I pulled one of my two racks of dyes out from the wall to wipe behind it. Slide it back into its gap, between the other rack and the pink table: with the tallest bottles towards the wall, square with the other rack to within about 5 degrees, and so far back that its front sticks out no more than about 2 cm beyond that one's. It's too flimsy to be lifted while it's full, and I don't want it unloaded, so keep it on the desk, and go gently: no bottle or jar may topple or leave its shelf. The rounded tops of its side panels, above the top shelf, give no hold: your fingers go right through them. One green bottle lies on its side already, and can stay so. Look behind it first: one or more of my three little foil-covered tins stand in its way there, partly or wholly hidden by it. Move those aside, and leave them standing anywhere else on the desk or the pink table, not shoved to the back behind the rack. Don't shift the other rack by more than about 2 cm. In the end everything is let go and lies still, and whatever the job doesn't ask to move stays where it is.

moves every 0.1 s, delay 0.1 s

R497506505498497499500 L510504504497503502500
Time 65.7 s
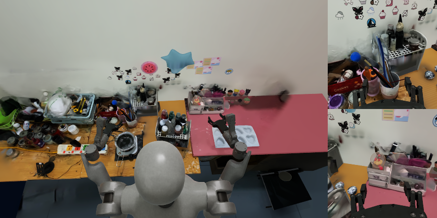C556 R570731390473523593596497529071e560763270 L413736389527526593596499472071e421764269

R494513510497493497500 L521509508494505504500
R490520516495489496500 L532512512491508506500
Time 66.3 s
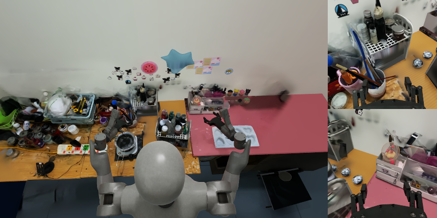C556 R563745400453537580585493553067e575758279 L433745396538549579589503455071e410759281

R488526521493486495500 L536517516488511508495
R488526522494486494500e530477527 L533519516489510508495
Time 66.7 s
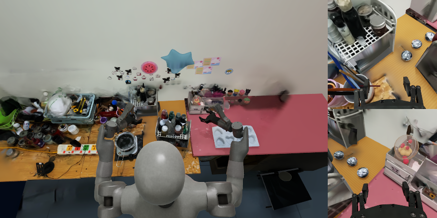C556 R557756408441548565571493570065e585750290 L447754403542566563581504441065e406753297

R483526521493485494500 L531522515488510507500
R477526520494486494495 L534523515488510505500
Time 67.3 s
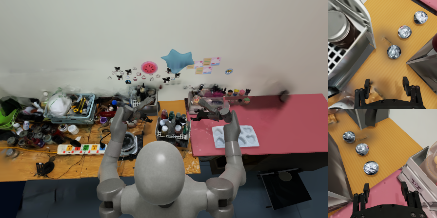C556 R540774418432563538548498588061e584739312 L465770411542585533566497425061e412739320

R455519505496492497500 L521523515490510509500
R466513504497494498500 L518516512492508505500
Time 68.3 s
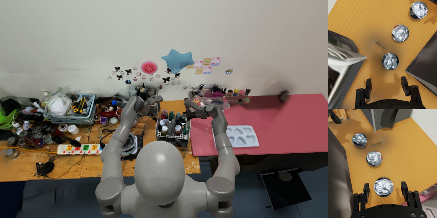C556 R524780419431567528538500592061e577735320 L473778416537591518557493418059e420727332

hold
hold
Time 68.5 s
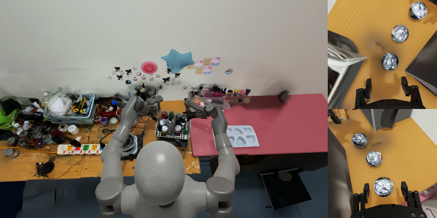C556 R524780419431567528538500592061e577735320 L473778416537591517557493418059e420727332

hold
R498508501 L508504505499498501500
R496515501 L517508510498497502500
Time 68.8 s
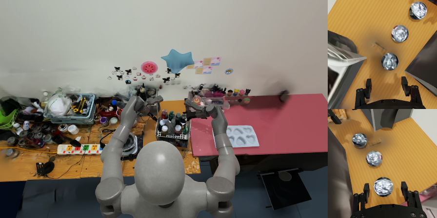C556 R525781420431567529539500592061e577736321 L473779417536592518558493419059e422726333

R492519500 L521513508497497502500
R492520500 L518516506497496502500
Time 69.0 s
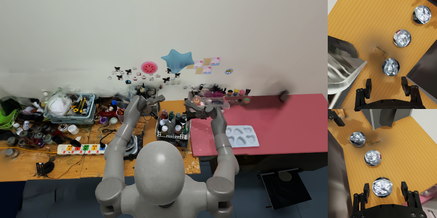C556 R524785420431567529539500592061e576736321 L478781419534593517560492421059e427725335

R493519499 L513521501496495503500
R493517499e498500501 L510522497496494503500e516498502
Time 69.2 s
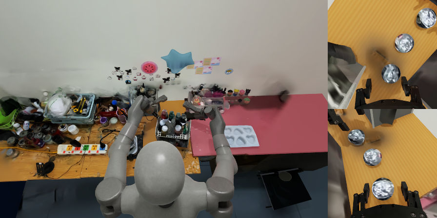C556 R522788420431567529538500592061e574736321 L480785420531594515564491423059e432724336

R494514499e500498502 L507521496497495502500e511500501
R497511500 L503519496497496503500
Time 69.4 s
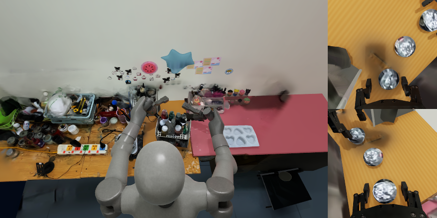C556 R521791420431567528538500592061e574736322 L481790419529595515567491426059e435724336

R498509501 L505517495497496502500
R495509500 L506515496497497502500
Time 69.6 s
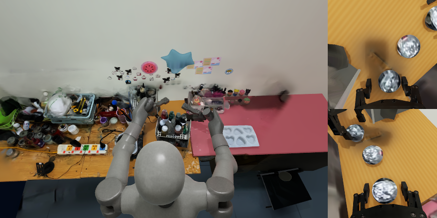C556 R521793420431567529539500592061e573736322 L482793419527595514569491428059e438724336

R496506500500500500470 L504509497498498501473
R498502500500500500470 L503501500500500500473
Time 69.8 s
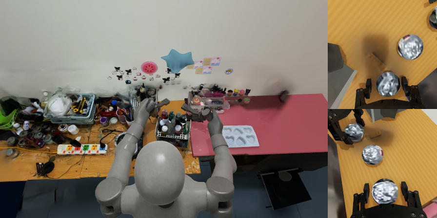C556 R520794421431567529539500592051e573736322 L483795418525596513570491430050e439724336

R499501499500500500480 L501499500500500499482
R499501499500500500493 L501500500500500499493
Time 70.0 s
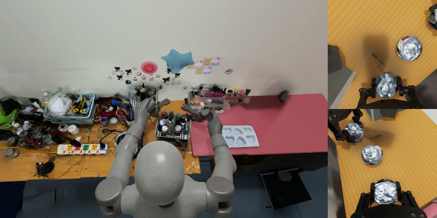C556 R520794421431567529539500592038e573736322 L483795418526596513570491430039e440724336

R499501499500500500494 L501500500500500500493
R499501499500500500494 L501501499500500500493
R502491499 L499494500
